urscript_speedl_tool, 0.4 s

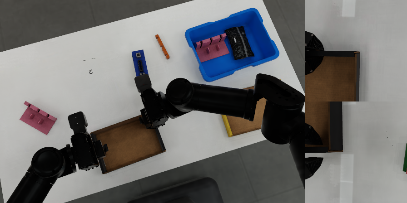R 9 987 158, 2 100 -7, 95 0 33, 23. L -194 989 45, 1 100 0, 94 -1 34, 8. Camera 1024, 0 97 24, 100 0 0

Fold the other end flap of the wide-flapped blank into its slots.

speedl(in_tool([-0.004, 0.003, -0.100, 0.00, 0.00, 0.00]), a=5) # right
rq_move(189) # right
speedl(in_tool([0.003, -0.005, 0.000, 0.00, 0.01, -0.01]), a=5) # left
rq_move(255) # left
